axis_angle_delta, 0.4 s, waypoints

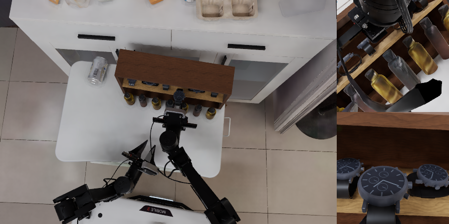R 469 -12 179, 98 1 -21, 1 -100 1, 21. L 298 69 134, 94 -33 5, -23 -76 -60, 40. Camera 171 -27 1394, 21 4 -98, 18 -98 0

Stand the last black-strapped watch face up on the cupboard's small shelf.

right position: 1.7 0.2 -0.2; rotation: 0.64 -0.76 -0.09 0.6; gripper: 0.0
left position: 0.0 0.0 0.0; gripper: 4.0
